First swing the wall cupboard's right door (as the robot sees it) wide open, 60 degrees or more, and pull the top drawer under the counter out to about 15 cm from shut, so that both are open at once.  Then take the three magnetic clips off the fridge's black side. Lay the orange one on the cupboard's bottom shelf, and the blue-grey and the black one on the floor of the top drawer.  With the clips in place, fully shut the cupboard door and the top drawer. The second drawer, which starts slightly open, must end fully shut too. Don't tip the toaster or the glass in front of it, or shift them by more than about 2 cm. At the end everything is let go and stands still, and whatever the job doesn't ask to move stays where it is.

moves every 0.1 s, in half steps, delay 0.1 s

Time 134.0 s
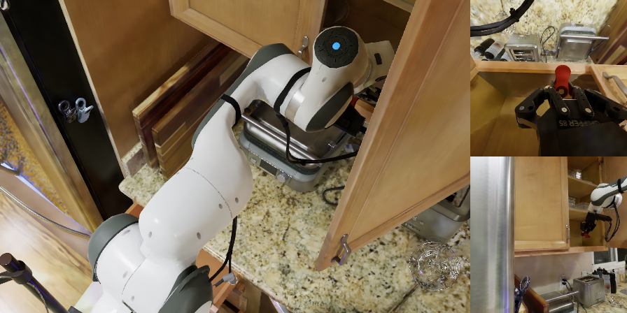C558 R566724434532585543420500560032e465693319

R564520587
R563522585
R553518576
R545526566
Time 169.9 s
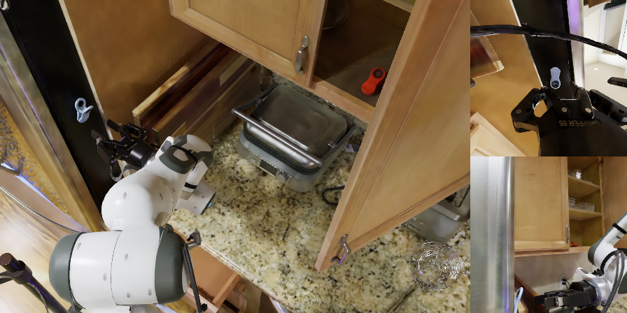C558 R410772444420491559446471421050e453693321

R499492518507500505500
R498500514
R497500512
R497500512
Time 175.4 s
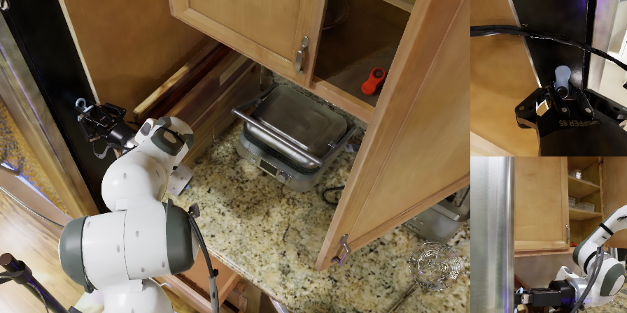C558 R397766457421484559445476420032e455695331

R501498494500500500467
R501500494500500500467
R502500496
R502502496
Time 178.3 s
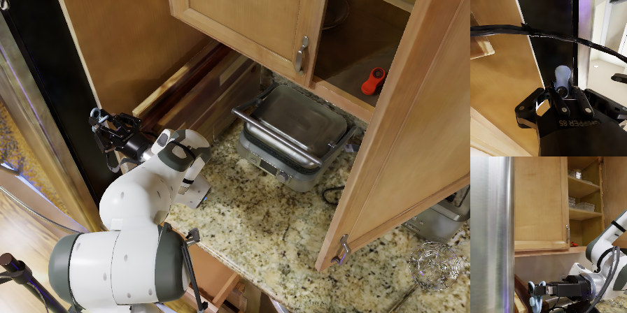C558 R409765447421485559445476420032e453693321

R499498506
R499498506
R499500506
hold
hold
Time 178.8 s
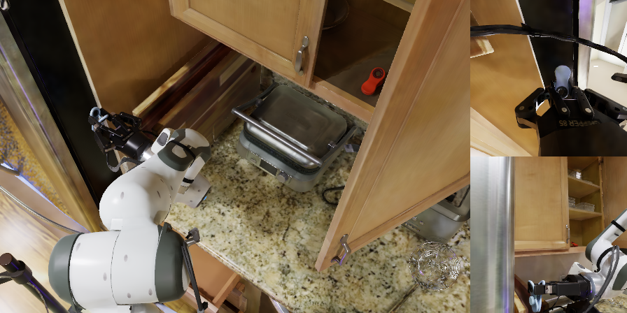C558 R408764448421485559445476420032e453693321

R500504503
R500504503
R498506501e502500506
R497510500497498500490e503500508
R495516497493496501490e503500508
R491524492487492500490e505502509
R488532489484490500490e503502510
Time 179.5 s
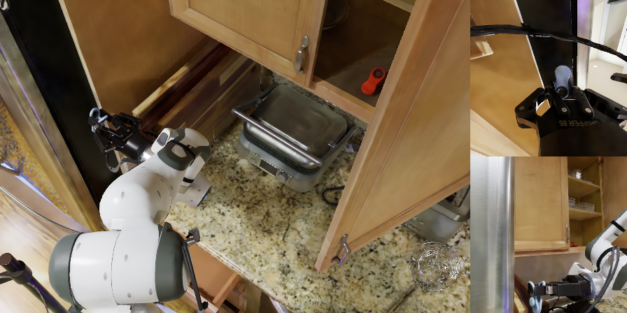C558 R408765447420486558446475420032e453693321

R488542484479488499490e504502512
R485550481475488497490e504502512
R483558478469486497490e504502512
R480564472466484496490e504502512
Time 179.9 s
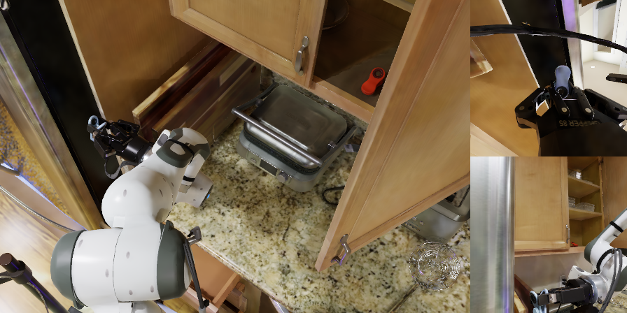C558 R406771444416492554452466419032e454693322

R479570468461482496490e504502515
R480576462457482494490e504502515
R482580458454482493490e505502516
R485584453451482490490e505502516
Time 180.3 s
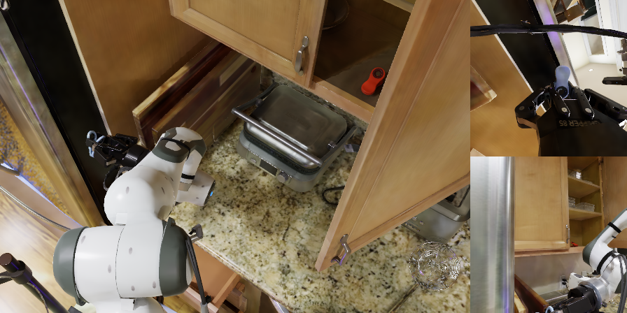C558 R404780438411504546458452423032e454694324

R487588449447482488490e507504518
R491592443443482486490e505504519
R495594440442484485490e506504521
R500596439441486483490e506504521
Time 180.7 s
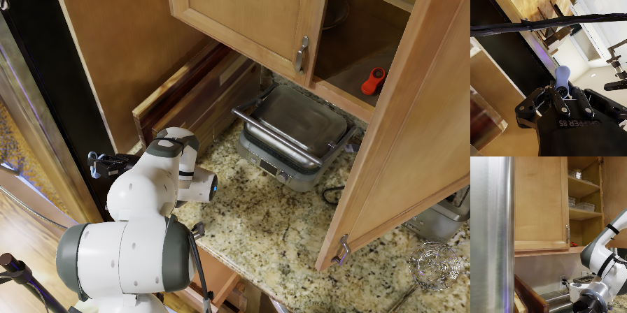C558 R403793430408520533462435434032e455694325

R504598435438486480490e507504522
R511600430437488476490e506506523
R516598431438490473490e506506523
R524596430438492470490e507506525
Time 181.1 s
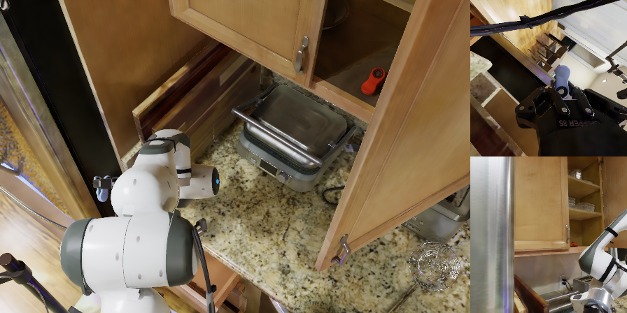C558 R405808419409538516458421455032e456694328

R532594431438494467490e507506525
R539592433440496463490e508506527
R543590435440500461490e508506527
R548586439444502458490e508508527
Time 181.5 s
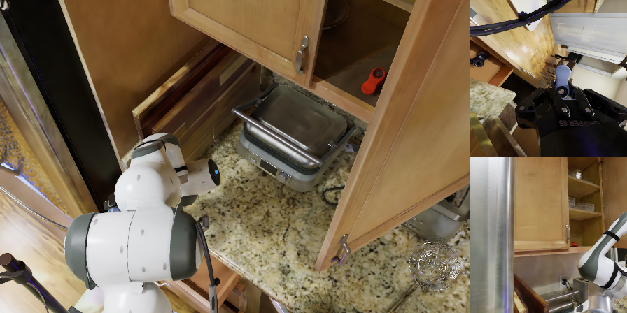C558 R412822408418557498445419478032e457695330

R552582443447504456490e510508528
R556578448450506453490e510508528
R561572454456508451490e510508528
R564568459460510450490e511510527
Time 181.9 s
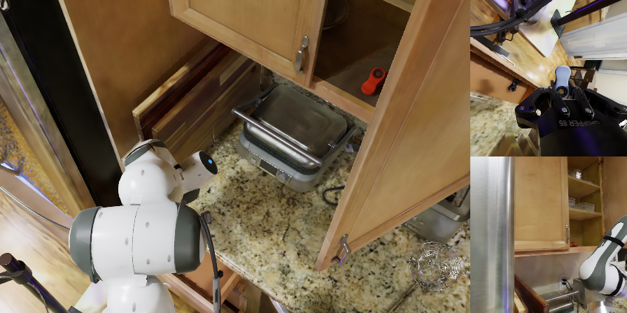C558 R421832400431571483429430498032e458696333

R566564468464510449490e512510528
R567560472469512448490e512510528
R565556479474514449490e512510528
R561552487480516449490e512510528
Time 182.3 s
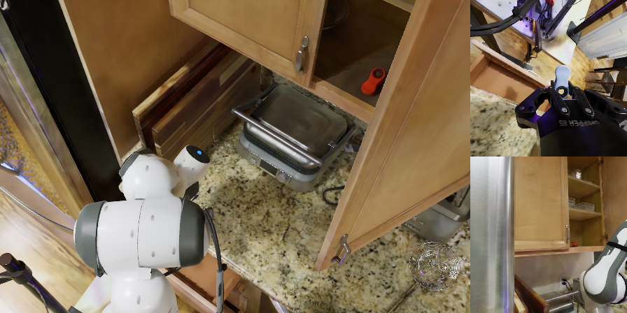C558 R435843395455584470411457514032e460697336

R559548494486516450490e512512528
R554544500490516452490e512512528
R549542504494516454490e512512528
R542538510498516456490e512512528
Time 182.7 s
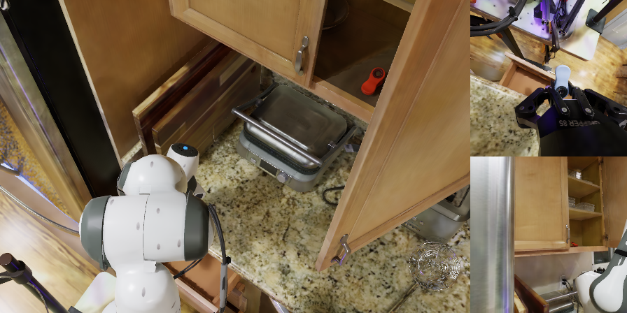C558 R445849394475591467404482522032e461698339

R535536515503516459490e512512528
R528534519506516462490e511512527
R520532522511516466490e513512526
R514530524513516469490e513512526
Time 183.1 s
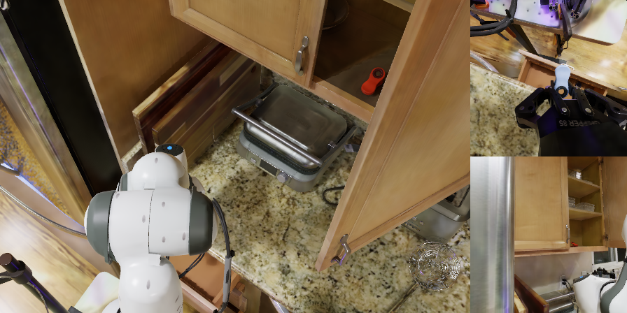C558 R454854398498596471405507530032e463699343

R506528526516516475490e513512526
R497526525517514479490e512512524
R492526525519514482490e512512524
R486524524519514485490e513512523
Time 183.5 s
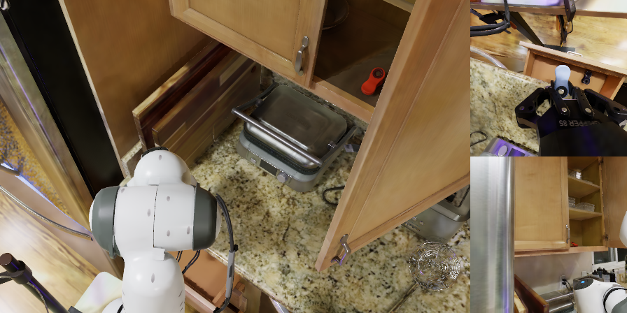C558 R457857404511597480409518538032e464701345

R481524521520512489490e513514523
R477524519519512492490e513514523
R472522517519512495490e512514521
R467522513519510498490e512512521
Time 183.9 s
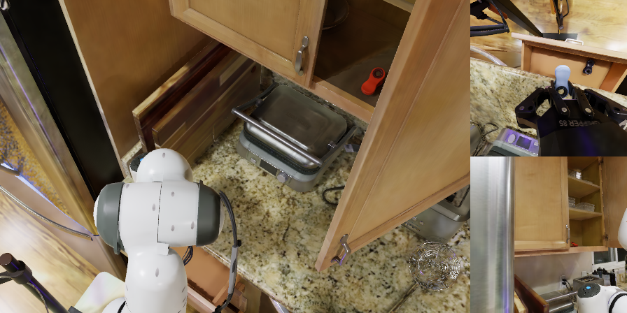C558 R456859409518598491413520546032e465702348

R463520512517510502490e512512521
R461520508515508503490e512512518
R458518505515508506490e512512518
R458518502513508507490e512512518
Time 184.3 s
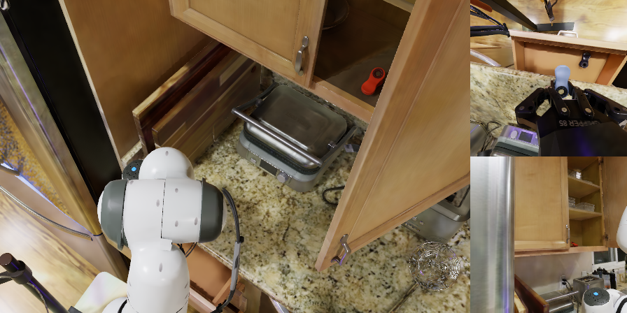C558 R452860412519598501416516552032e466703350

R458518498512508508490e511512517
R458516495510506510490e511512517
R459516494510506510490e510510515
R460514491507506509490e508510514
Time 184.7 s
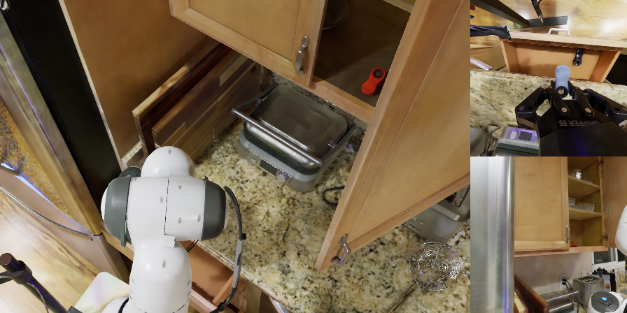C558 R448862413517598507418510556032e467704351

R461514490507504509490e510510513
R463512489505504509490e509508511
R466510489503502510490e509508511
R470510488502502509490e507508509
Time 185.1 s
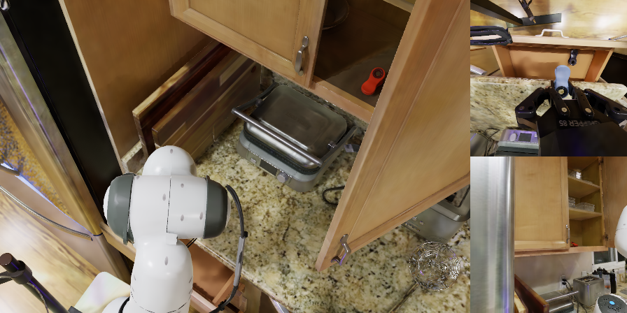C558 R444863414514598513419504559032e468705353

R473510488502502509490e507506509
R477510487501502507490e506506508
R480508488499500506490e506506508
R483508488e505504506
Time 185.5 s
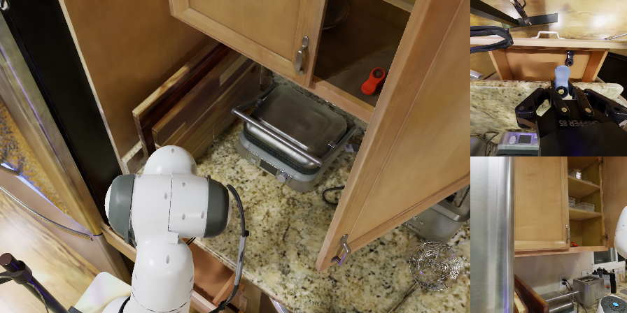C558 R442863414513598514420501560032e468706353

R484506490
R486506488
R486506488
R488506489
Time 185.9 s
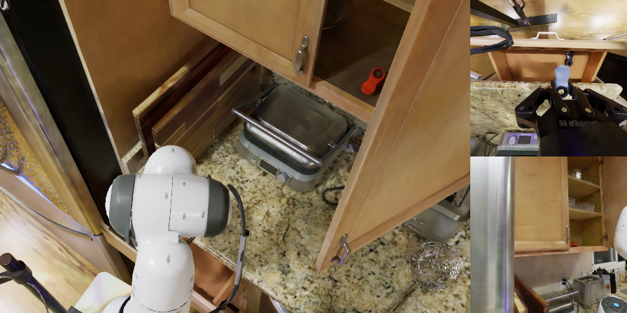C558 R441863413512598515420501560032e469706354

R493504491
R497502492
R499500496
hold
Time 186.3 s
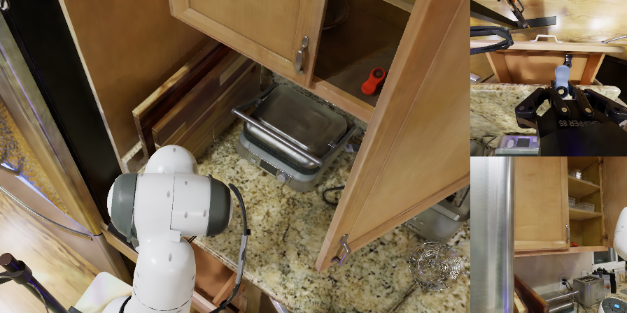C558 R439864413510598514420500560032e469706354

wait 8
R503528500
R503558500
R502574503
R499596508
